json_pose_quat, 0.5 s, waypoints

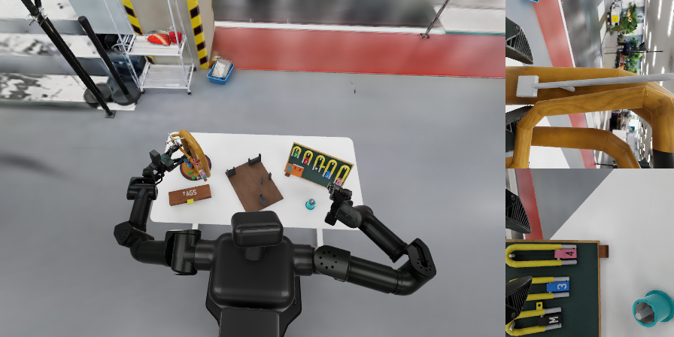R 406 -414 207, 63 -27 -73, 39 92 0, 55. L 597 388 220, 80 -58 -17, -59 -81 0, 54. Camera -147 -10 1415, 47 3 -88, 5 -100 -1
{"right": {"position": [0.406, -0.414, 0.207], "rotation": [0.363, 0.186, 0.910, -0.072], "gripper": 0.055}, "left": {"position": [0.597, 0.388, 0.220], "rotation": [0.198, 0.726, -0.237, 0.615], "gripper": 0.054}}

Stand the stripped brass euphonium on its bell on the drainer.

{"left": {"position": [0.551, 0.422, 0.229], "rotation": [0.197, 0.726, -0.240, 0.613], "gripper": 0.067}}
